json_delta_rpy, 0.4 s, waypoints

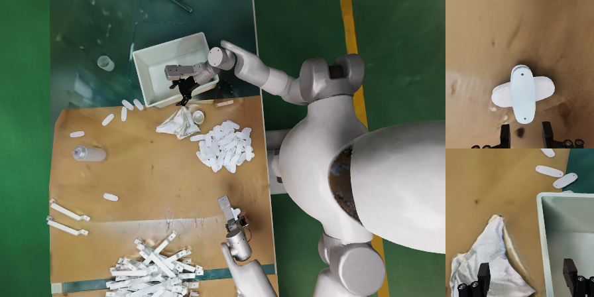R 460 -320 204, 77 22 -60, 28 -96 1, 71. L 251 245 83, 0 0 -100, -93 -37 0, 31. Camera 287 -31 994, 0 -7 -100, -100 7 0

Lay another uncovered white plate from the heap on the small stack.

{"left": {"position": {"x": 27.6, "y": -102.7, "z": -9.5}, "rotation": {"roll": 0.3, "pitch": -0.4, "yaw": -24.8}, "grip": 0.43}}
